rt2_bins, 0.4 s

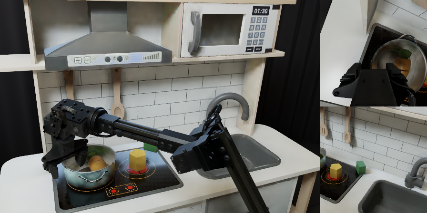R 381 266 117, 33 -2 -94, 28 -95 12, 50. Camera -185 331 480, 83 -42 -38, -44 -90 4

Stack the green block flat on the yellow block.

0 131 106 154 130 124 92 0
